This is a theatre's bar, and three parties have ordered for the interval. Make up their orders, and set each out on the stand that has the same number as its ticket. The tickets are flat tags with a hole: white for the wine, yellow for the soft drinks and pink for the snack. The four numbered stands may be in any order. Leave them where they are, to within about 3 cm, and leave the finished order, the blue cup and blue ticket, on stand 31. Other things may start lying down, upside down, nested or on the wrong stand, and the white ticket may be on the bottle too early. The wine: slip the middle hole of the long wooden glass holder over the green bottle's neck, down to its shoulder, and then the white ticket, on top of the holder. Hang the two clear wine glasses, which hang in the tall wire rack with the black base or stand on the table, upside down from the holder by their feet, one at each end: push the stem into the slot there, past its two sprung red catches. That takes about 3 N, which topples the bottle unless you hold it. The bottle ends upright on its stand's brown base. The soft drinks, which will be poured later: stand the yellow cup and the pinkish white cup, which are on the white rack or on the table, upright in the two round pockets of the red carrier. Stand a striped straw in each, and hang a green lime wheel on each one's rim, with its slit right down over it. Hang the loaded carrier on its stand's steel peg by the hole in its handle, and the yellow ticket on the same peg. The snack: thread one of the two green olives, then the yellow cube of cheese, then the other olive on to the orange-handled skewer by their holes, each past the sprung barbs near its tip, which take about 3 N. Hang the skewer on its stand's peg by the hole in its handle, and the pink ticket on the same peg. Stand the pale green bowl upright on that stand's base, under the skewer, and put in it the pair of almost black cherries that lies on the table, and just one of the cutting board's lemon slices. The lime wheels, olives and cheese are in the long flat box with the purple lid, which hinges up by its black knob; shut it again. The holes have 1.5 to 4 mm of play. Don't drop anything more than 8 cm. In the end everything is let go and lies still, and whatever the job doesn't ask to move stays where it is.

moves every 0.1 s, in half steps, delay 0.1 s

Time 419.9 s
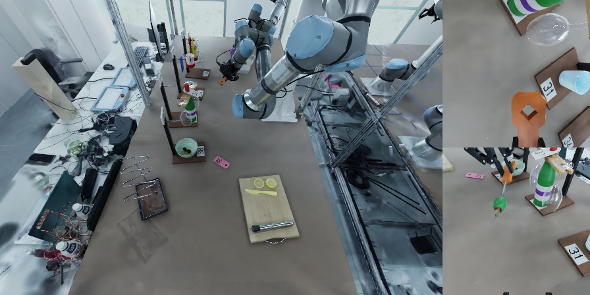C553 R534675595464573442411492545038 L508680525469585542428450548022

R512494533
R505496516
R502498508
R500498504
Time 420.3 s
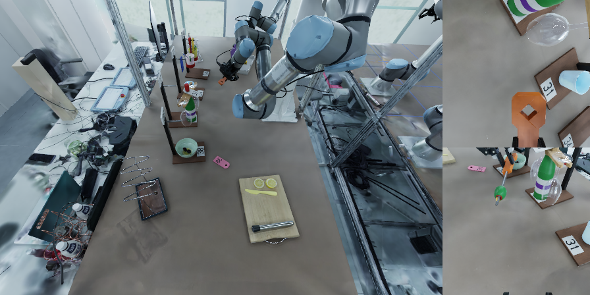C553 R536674600465575443410491544038 L508680525469585542428450548022

hold
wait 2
R498514508502498500500
R500552540508494498500
R500606590516490495500
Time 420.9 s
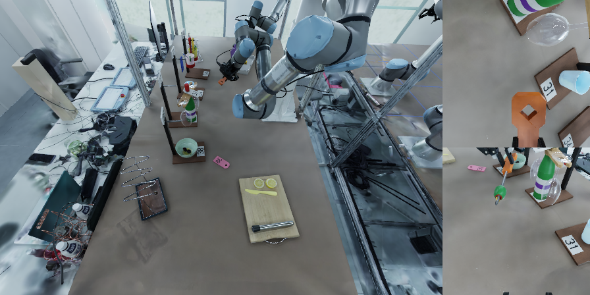C553 R536674601465575443410491543038 L508680525469585542428450548022

R506666654526484493500
R519712723533478488500
R518676693528482491500
R538688740531480486500
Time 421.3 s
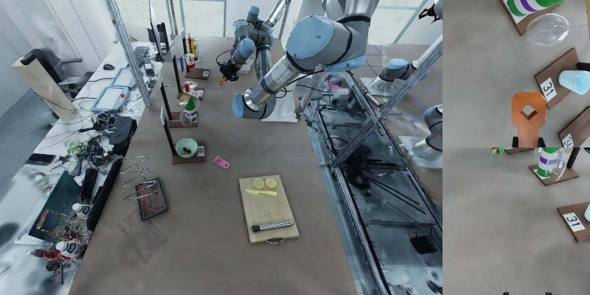C553 R537694620472582450407490536038 L508680525469585542428450548022

R533636685522484491500
R556648736525482487500
R547610682517486489500
R574620733521484485500
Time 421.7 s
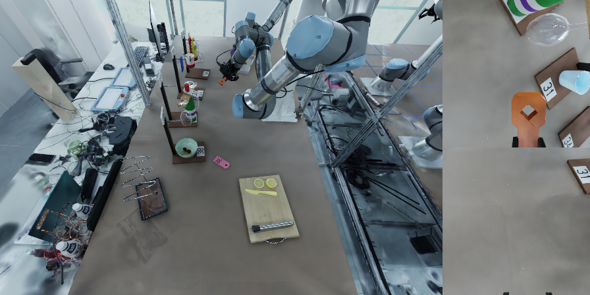C553 R542712645479588456404491528038 L508680525469585542428450548021

R561588679515488487500
R587592718517486485500
R606586733517486483500
R589566690513488485500
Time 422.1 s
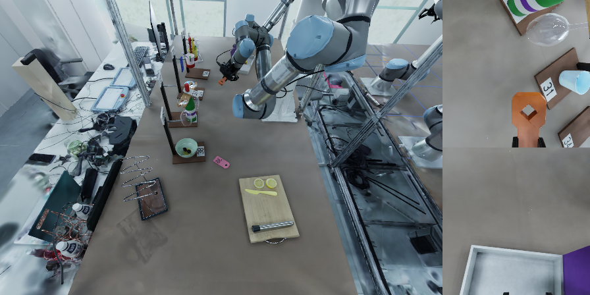C553 R549723666485591461403494522038 L508680525469585542428450548021

R593554680511490485500
R577538640507492490500
R555526597506496492500
R537516562504498496500
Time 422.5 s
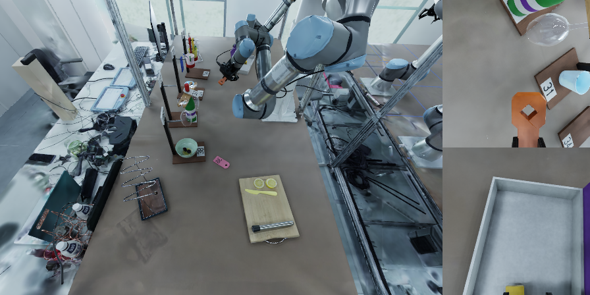C553 R560730688492593465402498517038 L508680525469585542428450548021

R520510535
R511506517
R506504510
R504502506
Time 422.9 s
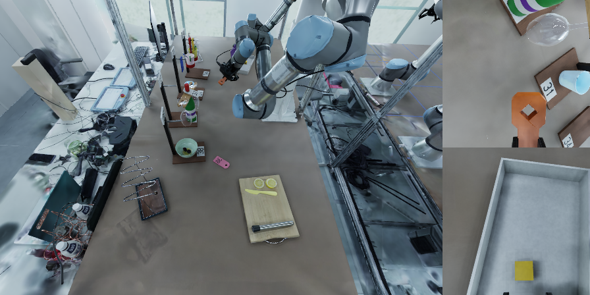C553 R563731693494594466401499517038 L508680525469585542428450548021

R502502504
hold
hold
hold
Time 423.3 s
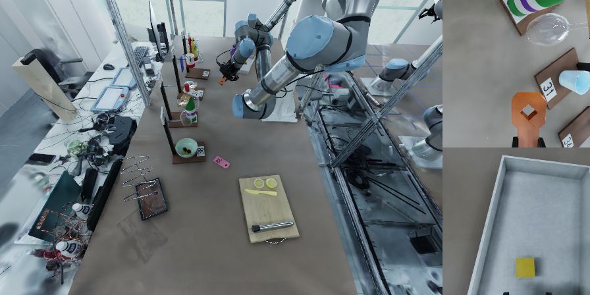C553 R563731694494594466401500517038 L508680525469585542428450548021

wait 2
R497508488
R495514480
R495520474
R492524468
R492530466
R492532464
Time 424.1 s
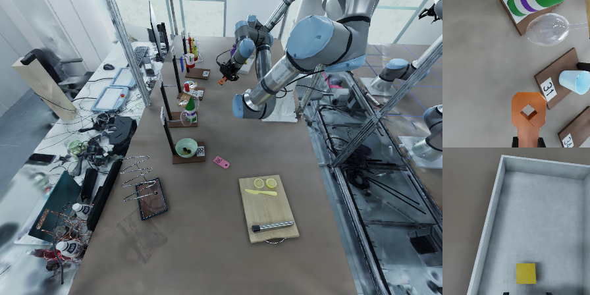C553 R563733692494594467401500517038 L508680525469585542428450548021

R492534464
R494532466
R495534470
R495538474
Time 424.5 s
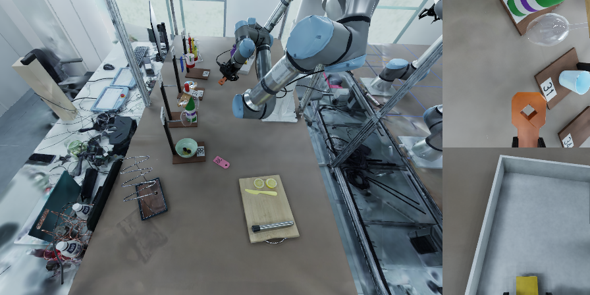C553 R562737688494594467401500517038 L508680525469585542428450548021

R495540478
R495532484
R497522488
R498512492498498500462
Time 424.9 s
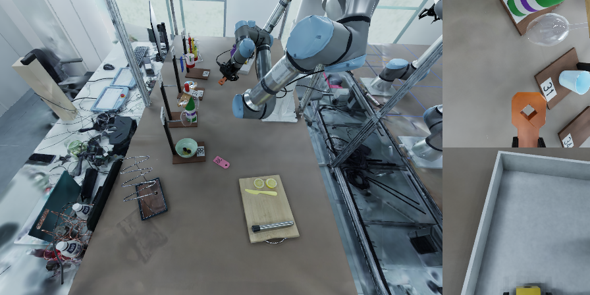C553 R562741686494594467401500517038 L508680525469585542428450548021

R498506494498498500462
R498502494498498500462
R500500494
R498500496500500500476
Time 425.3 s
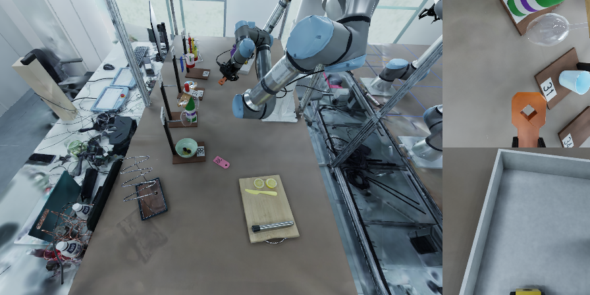C553 R562743685494594466401500516024 L508680525469585542428450548021

R500500498500500500476
R500500498500500500476
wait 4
R500478500
R500454500
R503416512
R505386528
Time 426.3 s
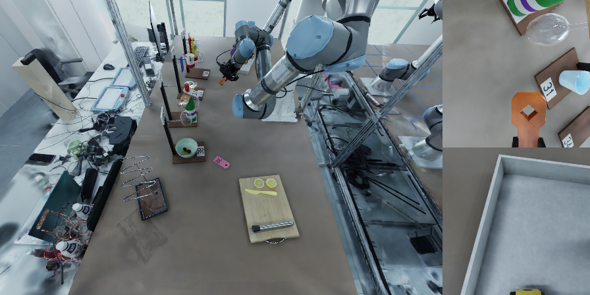C553 R562741684494594466401500516024 L508680525469585542428450548021

R508364538
R510352544
R510362542
R510378538
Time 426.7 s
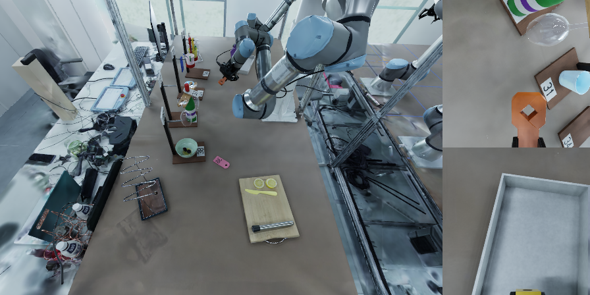C553 R562726688494594466401500516024 L508680525469585542428450548021

R509412526
R507444518
R506468510
R504484506
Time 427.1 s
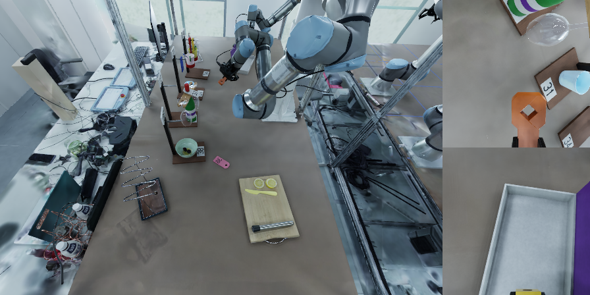C553 R562714692494594466401500516024 L508680525469585542428450548021

R504492504
R504496502
hold
hold
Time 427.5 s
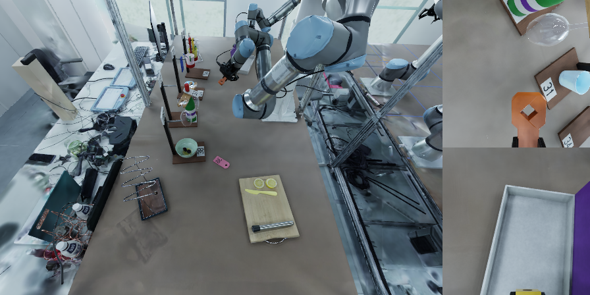C553 R563713692494594466401500516024 L508680525469585542428450548021

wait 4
R487500485
R459496446500502498490
R424488390500504498490
R393476325500508496490
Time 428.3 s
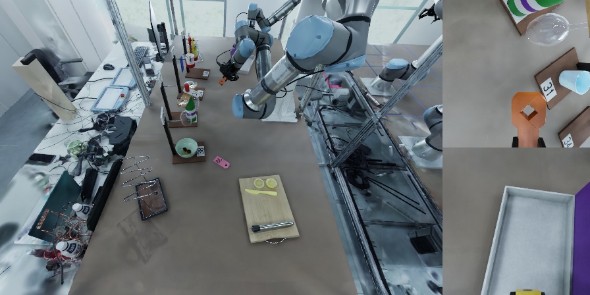C553 R562712690494594466401500517024 L508680525469585542428450548021

R379462270498510494490
R404466306498510496490
R413452286498510494490
R431444285498510494490
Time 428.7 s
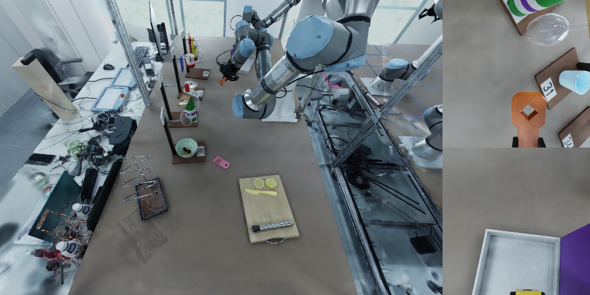C553 R547709665495594466402502521024 L508680525469585542428450548021

R446438290496510494490
R461444326496508496490
R478458379498506498490
R488472426
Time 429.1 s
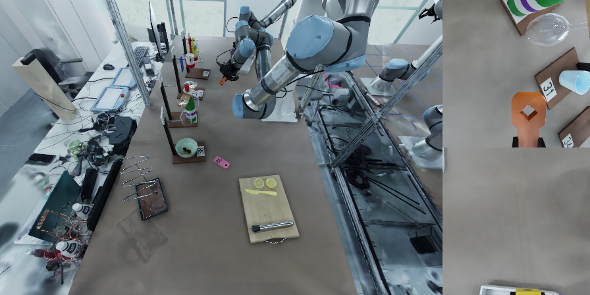C553 R542703644496594465403505524024 L508680525469585542428450548021

R494484460
R497492480
R498496490
R498498494
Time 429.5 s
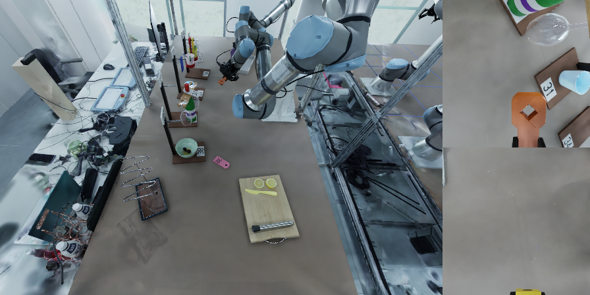C553 R541701638496594465403505525024 L508680525469585542428450548021

R498498496
hold
hold
hold
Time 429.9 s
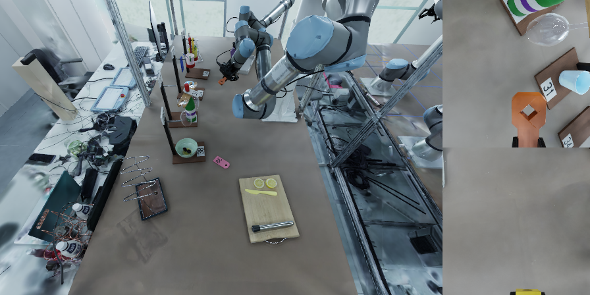C553 R540700637495594465403505525024 L508680525469585542428450548021

hold
R495498482498502498490
R481494431498508494490
R465482358495518488490
R457466278491528484490
R462442216489536479490
R474448263491530482490
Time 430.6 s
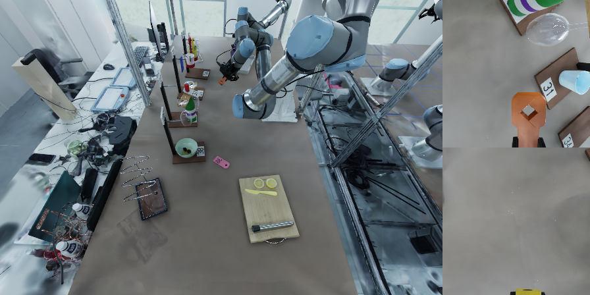C553 R536698618497593463406510533024 L508680525469585542428450548021

R494428246491534480490
R512414251491534478490
R515430307493526482490
R523426321493526482490
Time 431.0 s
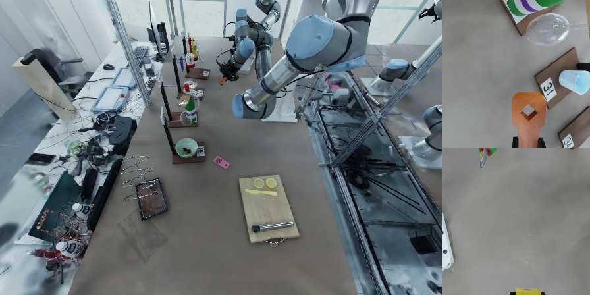C553 R534690591499592460412518544024 L508680525469585542428450548021

R523438365493520486490
R519456405496514490490
R515472441498510494490
R509484470498504496490
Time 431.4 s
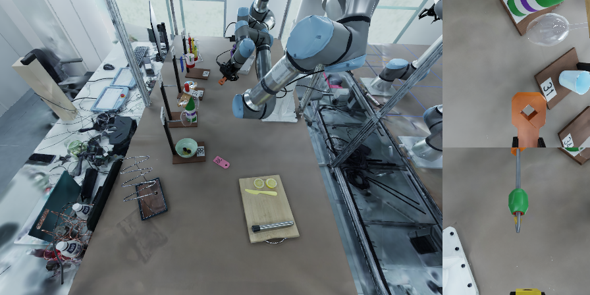C553 R537683573501591457417525551024 L508680525469585542428450548021

R505492486
R504496494
R502500498
R502500498
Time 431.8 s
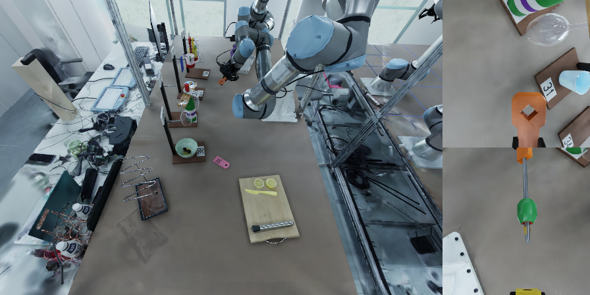C553 R537681570501590457418526552024 L508680525469585542428450548021

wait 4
R494502494
R489502489
R485502483
R483502481
R481502481
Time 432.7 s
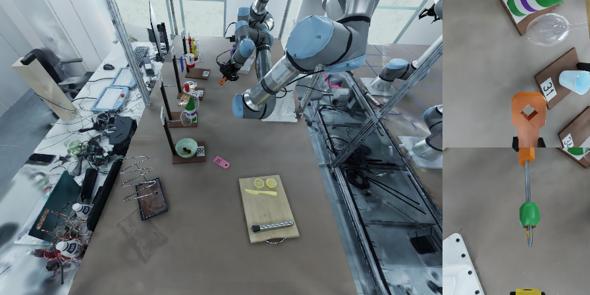C553 R537681569502590457418526551024 L508680525469585542428450548021

R481502481
R485502485
R485502485
R487502487
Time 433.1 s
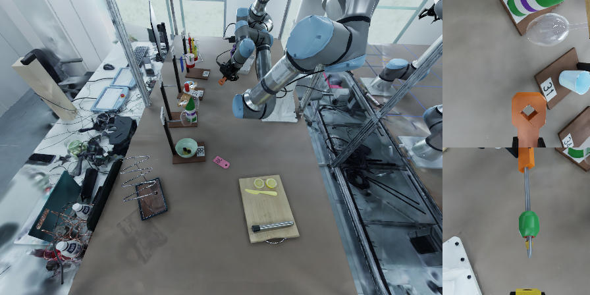C553 R535682566502590457418526551024 L508680525469585542428450548021

R487500489
R487500489
R488500491500500502490
R490500491
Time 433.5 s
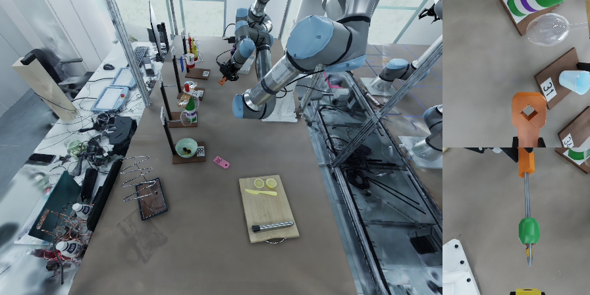C553 R534682565502590457418526551024 L508680525469585542428450548021

R490502493
R490502493
R492502494
R492502494
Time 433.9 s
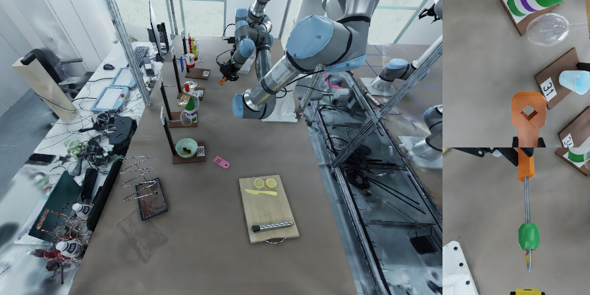C553 R533681563501590456418526551024 L508680525469585542428450548021

R492502494
R492502494
R492502494
R492500494
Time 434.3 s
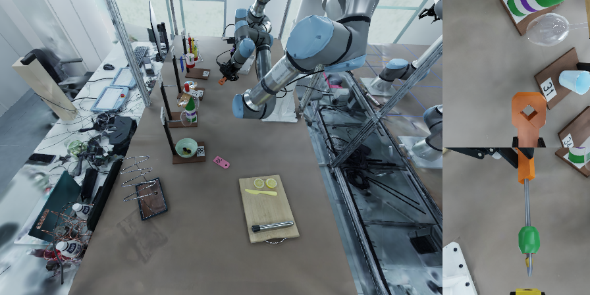C553 R533682563501590456418526551024 L508680525469585542428450548021

R492500494
R492500494
R492500494
R492502496
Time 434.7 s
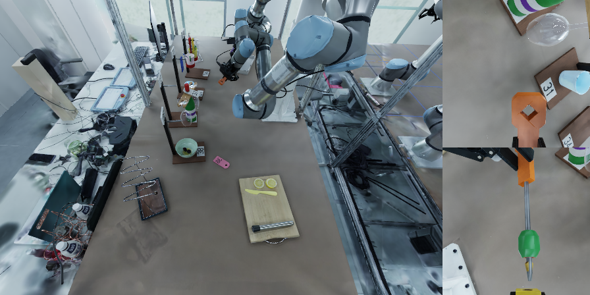C553 R532682562501590456418526551024 L508680525469585542428450548021

R494502498
R496502500
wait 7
R498500498
R498500496
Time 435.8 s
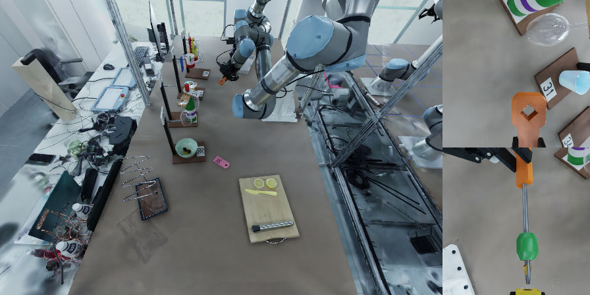C553 R531682561501590457418526551024 L508680525469585542428450548021

R498500496
R496500496
R496500494
R496500494
R496500494
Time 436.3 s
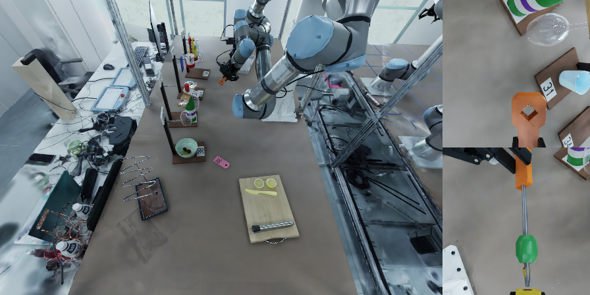C553 R531682561501590457418525551024 L508680525469585542428450548021

R498500494
R498500494
R498500494
R498500494
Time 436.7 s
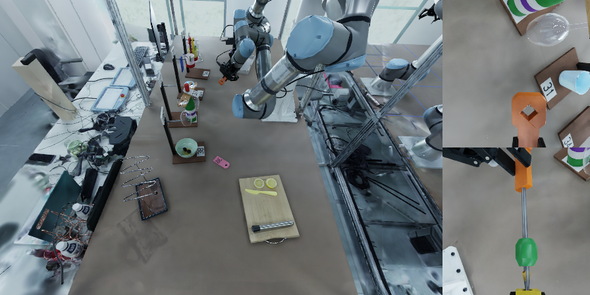C553 R530682560501590457418525551024 L508680525469585542428450548021

R498500494
R498500492
R498500492
R498500492
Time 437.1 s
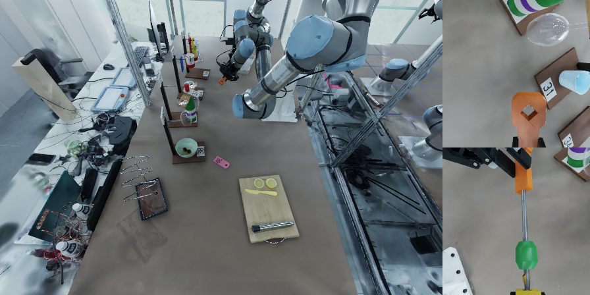C553 R530682559501590457418525551024 L508680525469585542428450548021

R498500494
R498500496
hold
hold
